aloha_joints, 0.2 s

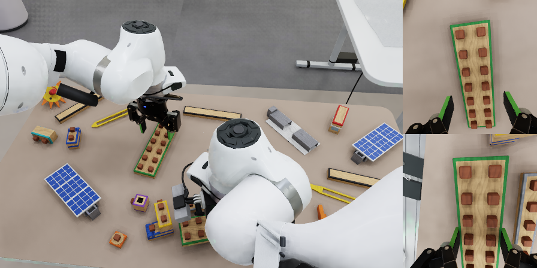R joints 37 -5 12 -142 1 137 -57, 306 -62 40, -1 0 -100, 96 27 -1, 64. L joints -16 15 -10 -110 4 126 -14, 553 146 63, 0 1 -100, -21 -98 -1, 79. Camera 7 -29 738, 63 5 -77, 8 -100 0
[-0.276, 0.258, -0.179, -1.924, 0.072, 2.206, -0.244, 0.90, 0.653, -0.095, 0.209, -2.475, 0.017, 2.385, -0.992, 0.72]

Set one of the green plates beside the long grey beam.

[-0.277, 0.258, -0.177, -1.924, 0.072, 2.206, -0.244, 0.91, 0.652, -0.078, 0.210, -2.483, 0.012, 2.410, -0.988, 0.27]
